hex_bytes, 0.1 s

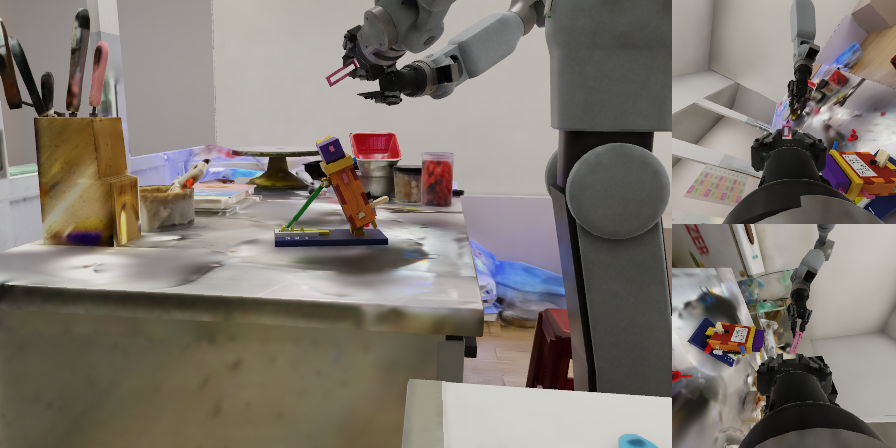R 48 -49 1259, -63 9 -77, -17 -99 2, 29. L 24 -76 1178, -25 18 95, 48 87 -4, 19. Camera 236, 0 18 98, 100 0 0

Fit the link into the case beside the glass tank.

7FA7DD84B8927C7791B587EB7E979C7BB817730FFF
